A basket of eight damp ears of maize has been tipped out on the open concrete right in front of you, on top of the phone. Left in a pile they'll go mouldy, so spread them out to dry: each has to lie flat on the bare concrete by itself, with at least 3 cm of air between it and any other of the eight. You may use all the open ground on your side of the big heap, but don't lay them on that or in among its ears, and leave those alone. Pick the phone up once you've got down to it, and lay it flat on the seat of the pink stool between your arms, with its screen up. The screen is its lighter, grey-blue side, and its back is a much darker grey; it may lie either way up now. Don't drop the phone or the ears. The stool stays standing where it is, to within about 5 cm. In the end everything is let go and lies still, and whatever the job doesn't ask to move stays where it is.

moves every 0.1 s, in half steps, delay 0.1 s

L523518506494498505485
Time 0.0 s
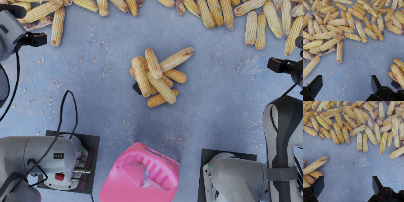C581 R597700310504587549599502488088e565657162 L405702332505587548599500489088e407655181

L545538511491496507485
L558548516487494509487
L571556523485492510500
L577558528485490508500
L584560531485490508500
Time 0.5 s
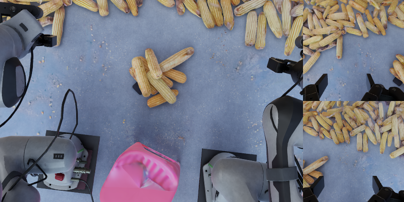C581 R597700310504587549599502488088e565657162 L412709332499591542599506491073e409652184

L565542527488492505500
L567540529488492505500
L572540530486492503500
L582546531485492506500
L567536529488494503500
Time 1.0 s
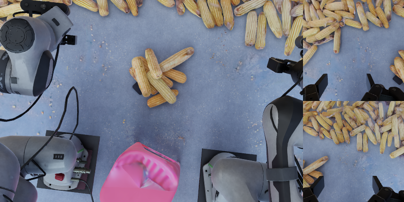C581 R597700310504587549599502488088e565657162 L424721335490594533599512495073e413643196

L572540530488492503500
L574544532486492503500
L580550534485490506500
L564538531488492505500
L562540534487492505500
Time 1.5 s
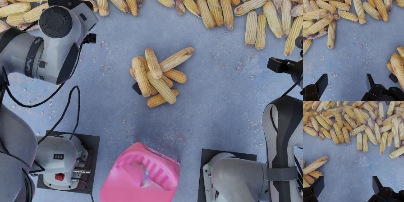C581 R597700310504587549599502488088e565657162 L435729337486596525599515497073e416636208

L560544536487490507500
L568550537485490510500
L554538530487492509500
L558540530485492508500
L560542530483490510500
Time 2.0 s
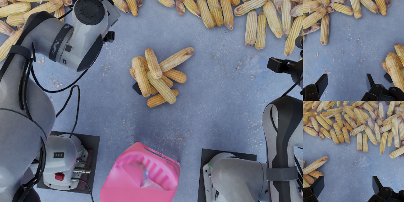C581 R597700310504587549599502488088e565657162 L447738341481597516598519499073e420631226

L568548531481490510500
L557538528485492508500
L562542530485490508500
L562546532483490508500
L572550532481490510500
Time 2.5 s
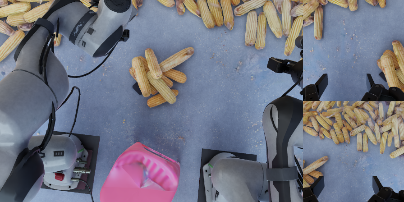C581 R597700310504587549599502488088e565657162 L457747343475597506597525501073e421630245

L559540528485492506500
L564544531485490506500
L566546531483490508500
L574552532483490510500
L565540527487492505500
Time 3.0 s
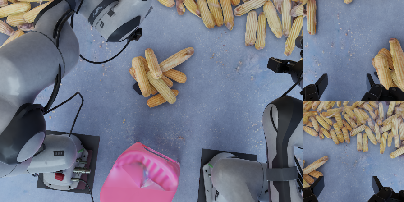C581 R597700310504587549599502488088e565657162 L467755347471595495596529502073e421634267

L571546527485492506500
L571548527483490508500
L578552530483490510500
L563540527487492507500
L566546529485492508500
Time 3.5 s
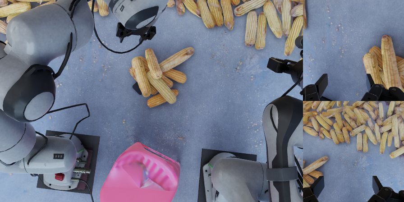C581 R597700310504587549599502488088e565657162 L477764348469594485595532503073e423642284

L566548531485492510500
L572552536483492510500
L560542532489492509500
L564548531487492509500
L564550531485492510500
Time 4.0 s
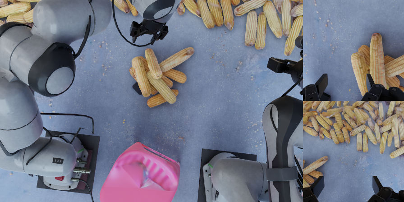C581 R597700310504587549599502488088e565657162 L489774351466590473593536503073e432658300

L572554534483492510500
L560542530489492507500
L559554524487492507500
L556560518485490508500
L556562518485490508500
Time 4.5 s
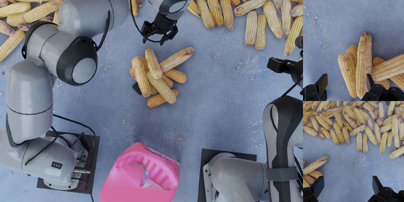C581 R597700310504587549599502488088e565657162 L498783354463586464592540502073e441674307

L552554515487492507500
L539550504487492505500
L524542495488492503500
L513534495488492503500
L507524493490494501500
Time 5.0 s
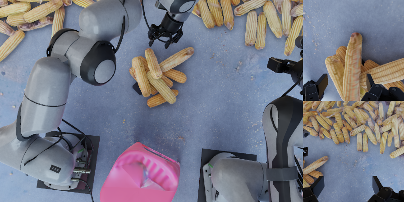C581 R597700310504587549599502488088e565657162 L503793353461582457590543502073e449689310

L506516495492494501500
L508512495494496501500
L506508495494498501500
L506508495
L505508493494498503500
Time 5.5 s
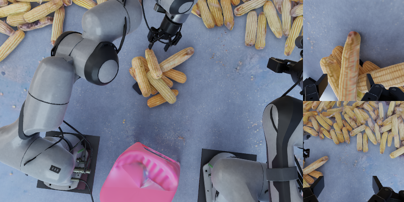C581 R597700310504587549599502488088e565657162 L503798352462579452590544502073e450695311

L505508493
L508504497
L508500499
L508494501
L506490501
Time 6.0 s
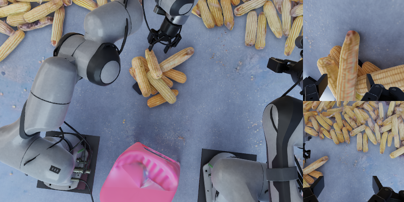C581 R597700310504587549599502488088e565657162 L503801351462578451589545502073e450697311

L506490501
L506490501
L504492502
L504496502
hold
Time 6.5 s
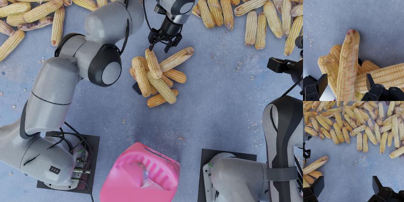C581 R597700310504587549599502488088e565657162 L503799351462578451589545503073e451698311

hold
hold
hold
hold
hold
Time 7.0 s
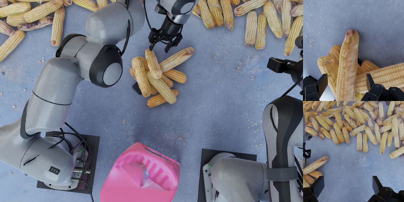C581 R597700310504587549599502488088e565657162 L503800351462578450589545502073e452698311

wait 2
L488520485
L479536474
L472548467
L470550465
L475534473
L477522476
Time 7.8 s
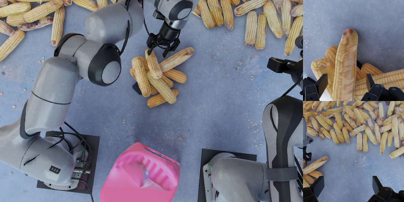C581 R597700310504587549599502488088e565657162 L501807347461577449589545501073e450698311

L480512482
L482508484506498499500
L484506484506498499500
L484506484506498501500
L484506484506498501500
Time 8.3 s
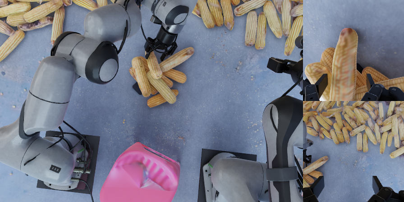C581 R597700310504587549599502488088e565657162 L499811344462577449590545500073e448697312

L484508484506498501500
L486506485506498501500
L487502489506496501500
L489498493506496501500
L492494497508496499500
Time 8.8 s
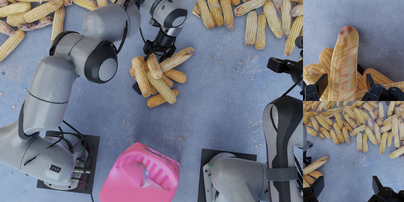C581 R597700310504587549599502488088e565657162 L497813343461576448589545500073e448696312

L494492497508496499500
L494492497506498501500
L493492495506498501500
L493494491
L493498487
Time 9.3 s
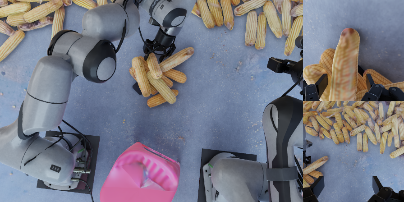C581 R597700310504587549599502488088e565657162 L498812344463578450590544502073e447695312

L490504485
L493506489
L497508492
L500506498
L502504504
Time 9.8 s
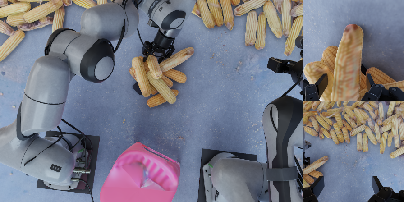C581 R597700310504587549599502488088e565657162 L496812342462578450589545502073e446692312

L503502506
L503502506
L503502506
L503502506
L503502506
L502502504
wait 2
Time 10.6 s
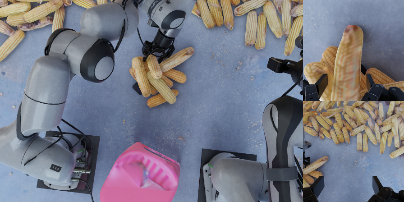C581 R597700310504587549599502488088e565657162 L496812342462578451589545502073e446692312

hold
hold
hold
hold
hold
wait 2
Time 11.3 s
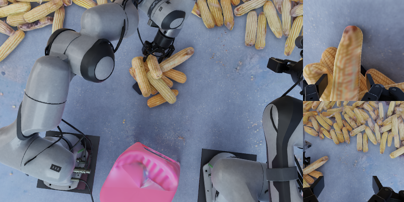C581 R597700310504587549599502488088e565657162 L496813342462578450589545503073e446693312

hold
hold
L500496500500500500460
L498498500498500500460
L498498500498500500460
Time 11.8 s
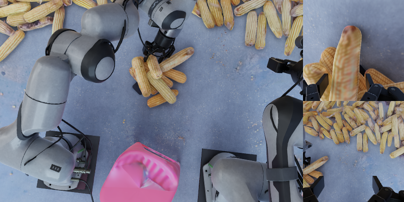C581 R597700310504587549599502488088e565657162 L497813342462578451589545502060e446693312

L498498498498500500460
L500500498500500500460
L502502498500500498460
L502502498500500498460
L502502498500500498460
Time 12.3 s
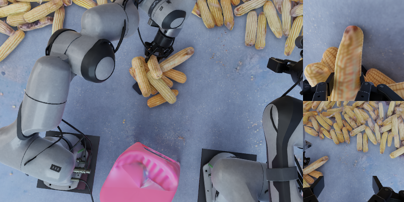C581 R597700310504587549599502488088e565657162 L496812342461578450589546502047e446692312

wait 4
L502468498
L502436498
L500390498511498493490
L492348497521496490490
L453332491531494487490
L440364484525494491490
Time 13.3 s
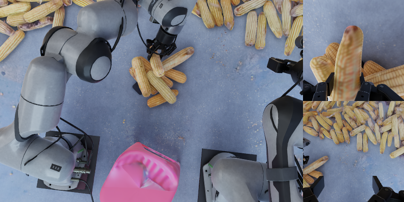C581 R597700310504587549599502488088e565657162 L500800345467584456592538504047e442681309

L402376472527492493490
L385422464525490493490
L375456459527490493490
L371474458525490493490
L395480459519492494490
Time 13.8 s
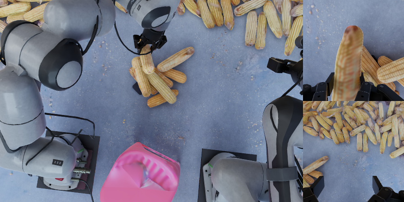C581 R597700310504587549599502488088e565657162 L485787344474592469594530512047e430657300

L399484463519494494490
L402484468521494492490
L396488471525494491490
L411484475521496494490
L405490478521496494490
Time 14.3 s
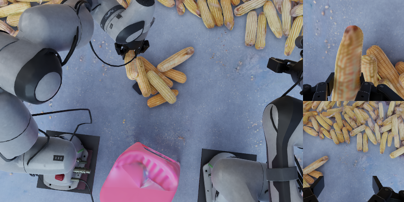C581 R597700310504587549599502488088e565657162 L471789341480596478596523517047e422646291

L404496482523496493490
L398504483527496491490
L412502485523496493490
L422518486524496495490
L432534489525496493490
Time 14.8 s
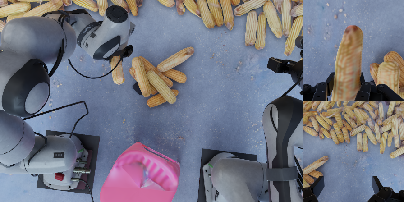C581 R597700310504587549599502488088e565657162 L456793338488599491597514522047e418640283

L439552493527494493490
L453542491519494494490
L473556491519492492490
L492564497519492492490
L502570500519492492490
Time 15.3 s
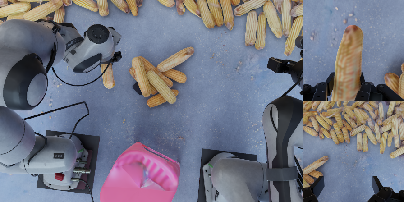C581 R597700310504587549599502488088e565657162 L446803337493600505597506522047e417642286

L506568497517490492490
L508548501512492495490
L507540511508492497490
L508532517506492497490
L504526520506494497490
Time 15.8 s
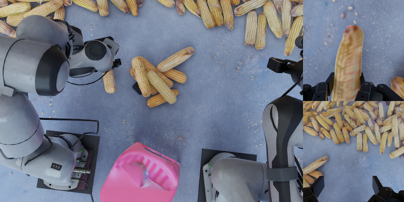C581 R597700310504587549599502488088e565657162 L447814335496599510597501524047e425648293

L502524518504494500490
L503522514504494500490
L503520514504494500490
L505520513504494500490
L505518513504494500490
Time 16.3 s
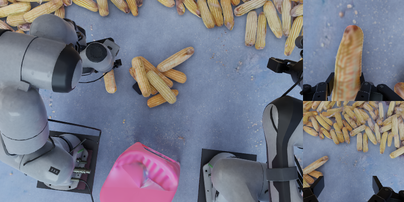C581 R597700310504587549599502488088e565657162 L447818336496599511597501524047e431653296

L505514512502494500490
L503508512502494498490
L501502512502494498490
L501498512504494498490
L501496512504494498490e506502499
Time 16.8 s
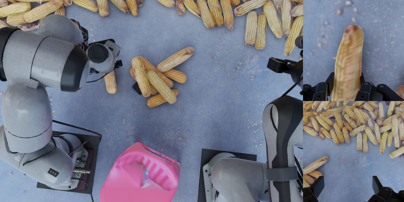C581 R597700310504587549599502488088e565657162 L447821336496599511597501524047e434655297

L501496512504494498490
L503496510
L503498506
hold
hold
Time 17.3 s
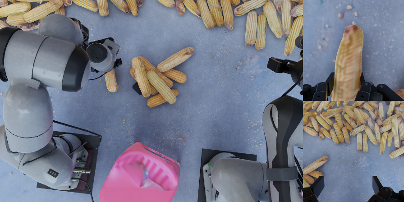C581 R597700310504587549599502488088e565657162 L447820337497599513596500527047e435655297

hold
hold
hold
hold
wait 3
R485524510494506501485 L500498500500500500536
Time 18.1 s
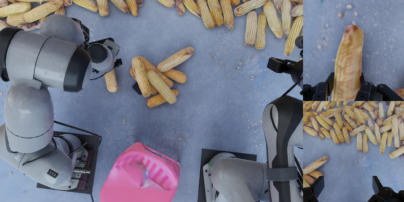C581 R597700310504587549599502488088e565656163 L447820337497599512596500527047e435655297

R468546520490512501485 L500498500500500500536
R457564527486514502487 L500496500500500500536
R448576536484516504500 L500482500500500500530
R446580540484518504500 L500468498500500500520
R444582542485520506500 L498452498498500502512
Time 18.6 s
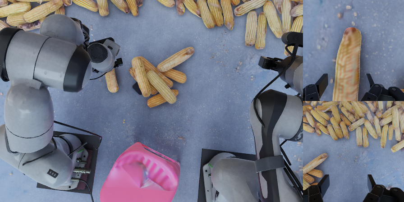C581 R590710313507591541598501480073e564651168 L448820337498599513596499527081e433654296

R457562535488516505500 L490454497
R455562535488516505500 L485436494
R454564537489518507500 L481420488
R446570540489520507500 L482408482
R455554535490514505500 L480420478
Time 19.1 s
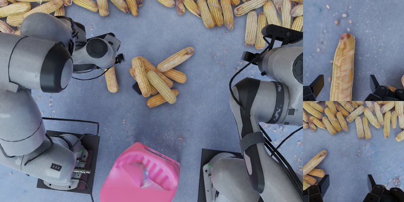C581 R582723318509594532595501470073e563642179 L450811340499599513596497527084e424648292

R454558537489514507500 L475416477499502506500
R450558542489516507500 L477412474497502506500
R444566544487520509500 L479406472497502506500
R454554539489516507500 L477422472497502506500
R452558541487516507500 L473446471497502506500
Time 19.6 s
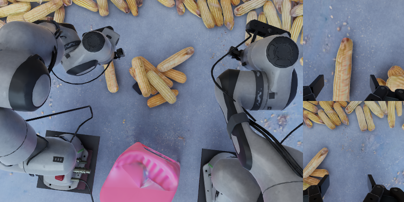C581 R575733322509597524593500462073e563636191 L451798341500599514596497528084e417640282

R452562543487518509500 L473472471497502506500
R449568546487520509500 L475490473495502507500
R458556541489516509500 L479498474495502507500
R456560541489518509500 L484500478495502507500
R454564543489520509500 L484500480494502505500
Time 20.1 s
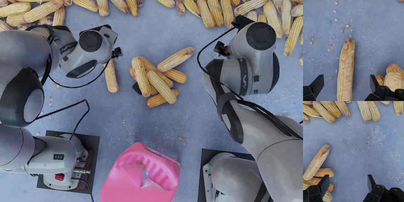C581 R567744326508599515589500454073e564630207 L449793340498599514596497527084e416636275

R447570546487522511500 L486498483496502504500
R456558539489516509500 L489496489
R454562541489516509500 L493494495
R454564543489518511500 L498496498
R449572546487520511500
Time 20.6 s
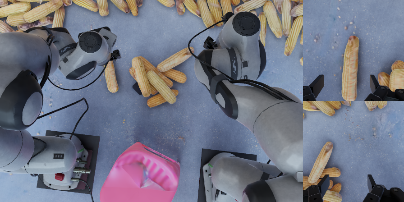C581 R559756331504600507584500445073e566629224 L447793337496599513596500527084e416635274

R458558539491516509500
R456562541489516509500
R456566543489518507500
R453572545489520507500
R460560541491516507500
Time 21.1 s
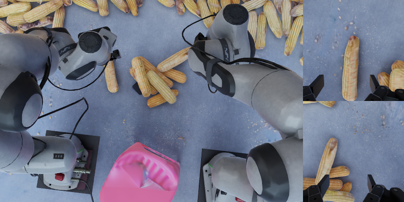C581 R551767336498600499578501437073e569631241 L447792337496599513596500526084e416635273

R458564541491516509500
R454568541491516509500
R448574544489518509500
R456560537493514507500
R454566539491516509500
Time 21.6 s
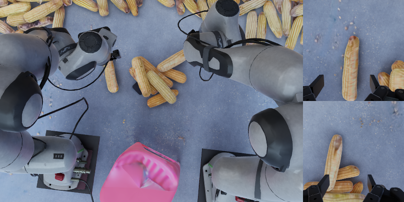C581 R543778341492599493571500429073e572636258 L447792337496599513596500526084e416635273

R454570539491516509500
R452572539491518509500
R458564537493516509500
R463560530493514507500
R470554523495514507500
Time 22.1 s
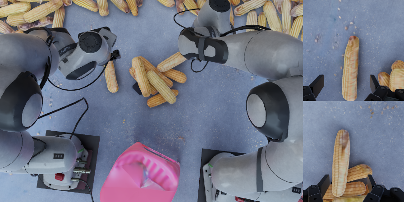C581 R535791346485598487564500423073e574645272 L447792337496599513596500526084e416635273

R474546521495514507500
R478538516497512506500
R481532514496510504500 L502500504
R483526514498510504500 L502500504
R485522512498510504500
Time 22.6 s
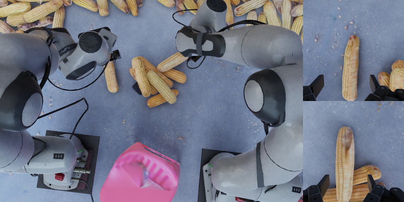C581 R532798347481597485561500421073e575650279 L447793337496599512596500526084e416635273

R485520512498510504500
R485518510498508502500
R487518509498508502500
R489514509500508502500
R491510509500506502500
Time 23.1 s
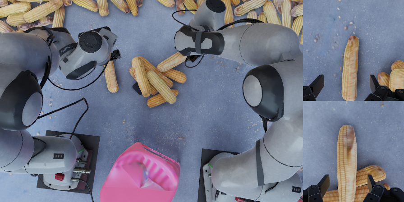C581 R530801348479596484559500419073e575653281 L447793337496599512596500526084e416635274

R495504507
R495502507
R497500506
R496500504
R496500504
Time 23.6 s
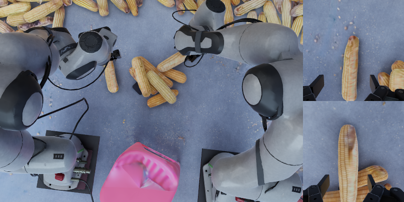C581 R530802349478596484558500418073e575654282 L447793337496599513596500526084e416635274

hold
hold
hold
hold
hold
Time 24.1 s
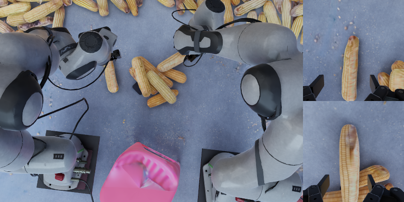C581 R529802349478596485557500418073e574654283 L447793337496599513596500527084e416635274

R495526494
R489548491
R487562489
R485564488
R489550493
R492538497
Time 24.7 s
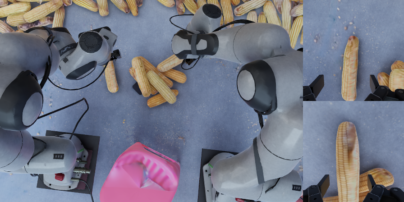C581 R528810347478596485556500417073e574658286 L447793337496599513596500527084e416635274

R494530501
R496524500
R496522500
R496522500
R496522500
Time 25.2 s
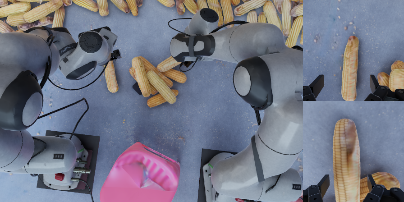C581 R526815347477596485556500417073e573661289 L447793337496599513596500527084e416635274

R496522498
R498518498
R498512500
R500506502
hold
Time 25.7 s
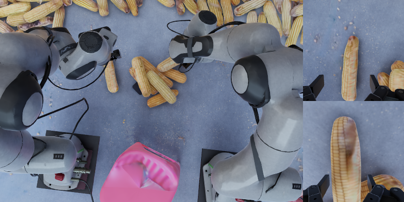C581 R526818346477596485556500417073e572663290 L447793337496599513596500526084e416635274

hold
hold
hold
hold
R502500498500500498460
